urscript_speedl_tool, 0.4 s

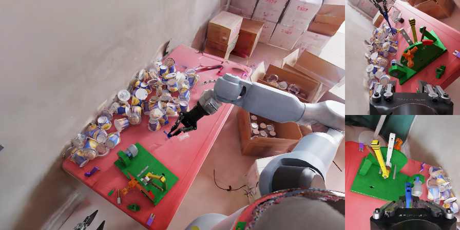R -9 693 421, -70 68 -24, -68 -52 51, 12. L -238 708 115, 22 50 84, 38 75 -55, 46. Camera 906, 0 80 60, 100 0 0

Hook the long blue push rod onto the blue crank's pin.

speedl(in_tool([0.187, 0.062, 0.146, -0.34, 0.67, -0.13]), a=5) # right
rq_move(255) # right
speedl(in_tool([0.000, 0.000, 0.000, 0.00, 0.00, 0.00]), a=5) # left
rq_move(140) # left
